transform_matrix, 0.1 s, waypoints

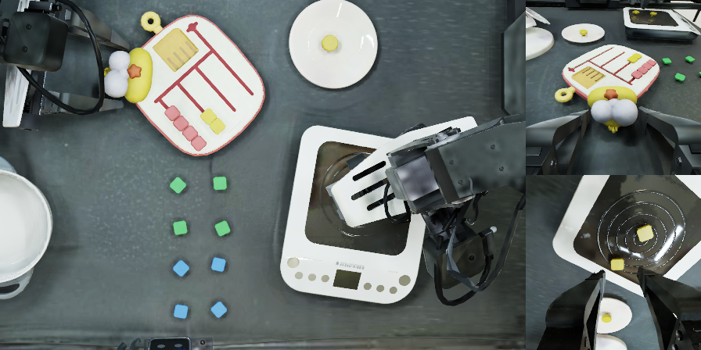R -104 -216 66, 0 2 -100, -44 90 2, 31. L -10 58 17, -14 -87 -47, -99 14 5, 54. Camera -114 -1 884, 0 -11 -99, 0 -99 11
right matrix: -0.900 -0.437 0.000 -0.104 -0.437 0.899 0.020 -0.216 -0.009 0.018 -1.000 0.066; gripper: 0.031
left matrix: -0.023 -0.990 -0.142 -0.010 -0.474 0.136 -0.870 0.058 0.880 0.048 -0.472 0.017; gripper: 0.054

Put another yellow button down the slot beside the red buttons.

right matrix: -0.901 -0.433 0.006 -0.105 -0.433 0.902 0.005 -0.219 -0.008 0.002 -1.000 0.054
left matrix: -0.022 -0.990 -0.143 -0.010 -0.473 0.136 -0.870 0.059 0.881 0.049 -0.471 0.018; gripper: 0.014
